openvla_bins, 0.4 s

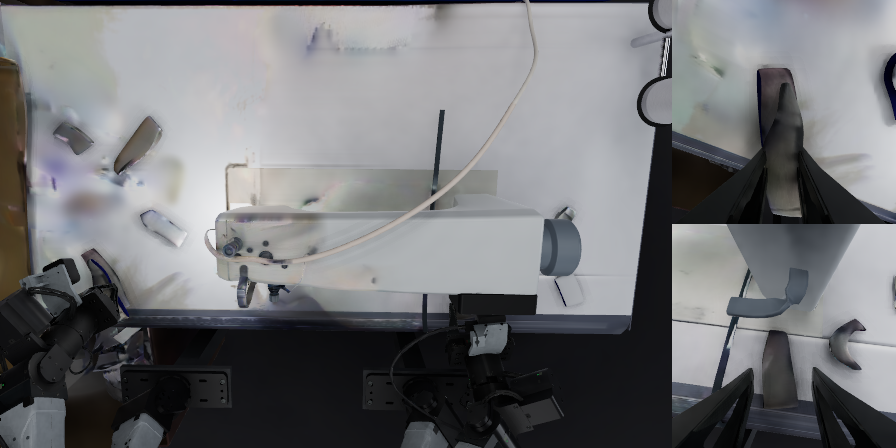R 236 152 862, -7 -77 63, 99 -12 -5, 58. L -411 123 860, -3 -36 93, 89 -43 -14, 30. Camera 857, -2 19 -98

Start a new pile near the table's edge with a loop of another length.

128 128 128 128 128 128 149 128 127 134 127 128 128 71
